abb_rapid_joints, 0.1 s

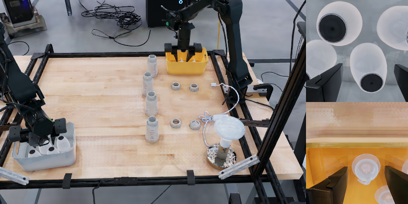R joints -54 113 72 -48 -1 37, 280 -258 24, -2 0 -100, 0 -100 0, 40. L joints -52 102 60 -48 0 24, -235 287 36, 1 1 -100, -24 97 1, 54. Camera -873 -73 813, 74 -3 -68, -3 -100 1
T_ROB_R: MoveAbsJ [-53.6,112.9,71.7,-48.5,-0.6,37.3], vmax, fine, tool0;
T_ROB_R: g_MoveTo 40.1;
T_ROB_L: MoveAbsJ [-52.0,101.9,59.6,-48.5,0.3,24.1], vmax, fine, tool0;
T_ROB_L: g_MoveTo 53.6;

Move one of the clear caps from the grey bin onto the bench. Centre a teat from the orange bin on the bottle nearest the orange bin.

T_ROB_R: MoveAbsJ [-53.6,113.2,71.2,-47.7,-0.6,37.0], vmax, fine, tool0;
T_ROB_R: g_MoveTo 39.1;
T_ROB_L: MoveAbsJ [-52.2,102.2,59.1,-47.6,0.0,24.1], vmax, fine, tool0;
T_ROB_L: g_MoveTo 52.8;
